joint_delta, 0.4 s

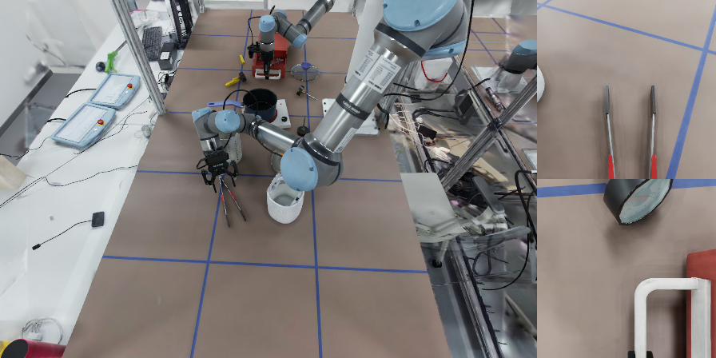R joints 36 -72 100 -80 114 65, 435 -286 41, 0 0 -100, -5 -100 0, 9. L joints -52 -126 -74 -66 -108 -145, 574 508 65, -25 55 -80, 91 41 0, 75. Camera 369 1119 1017, 3 -57 -82, -100 -4 0

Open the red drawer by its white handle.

R499503500497499504530 L500500500500500500501
